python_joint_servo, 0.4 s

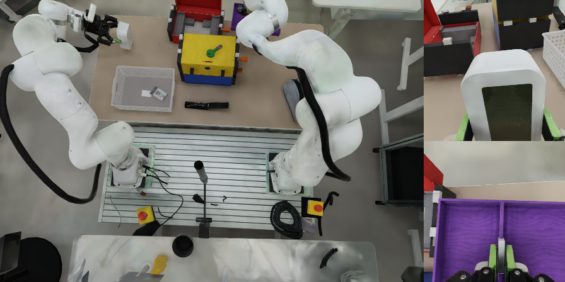R joints 73 3 -49 -114 -14 138 41, 614 -166 227, 45 -3 -89, -8 -100 0, 8. L joints 34 34 -8 -92 -50 80 138, 570 441 112, -12 -93 -34, -99 13 0, 71. Camera -173 -29 1164, 22 1 -98, 4 -100 0
right.servo_j([1.282, 0.056, -0.858, -1.983, -0.253, 2.403, 0.710])
right.gripper.move(0.008)
left.servo_j([0.587, 0.600, -0.144, -1.613, -0.874, 1.394, 2.410])
left.gripper.move(0.071)

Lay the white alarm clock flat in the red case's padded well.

right.gripper.move(0.000)
left.servo_j([0.480, 0.448, -0.161, -1.706, -0.842, 1.561, 2.308])
left.gripper.move(0.031)
